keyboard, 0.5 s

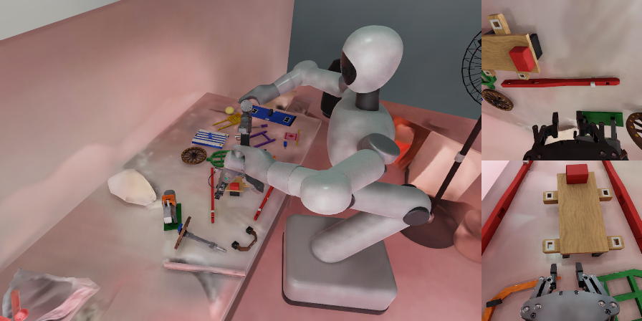R 15 963 1091, -5 71 -71, -100 0 7, 29. L -92 891 826, -32 89 33, -16 30 -94, 28. Camera 1016, 0 66 75, 100 0 0

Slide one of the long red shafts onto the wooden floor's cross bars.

R> x1 L> a10 f15 w34 k1 e19 j5 x1
